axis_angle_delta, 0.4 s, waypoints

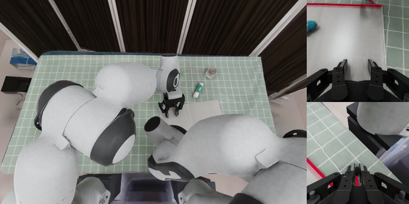R 156 -170 27, -37 -45 -82, -77 63 0, 9. L 390 -131 24, -56 -14 -82, -23 97 -1, 41. Camera 155 -19 878, 33 -1 -94, 3 -100 2

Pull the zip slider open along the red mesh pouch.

right position: 1.3 -7.6 0.0; rotation: 0.02 -0.33 -0.94 0.1; gripper: 0.0
left position: 0.2 0.1 -0.6; rotation: 0.09 -0.99 -0.14 0.2; gripper: 4.1
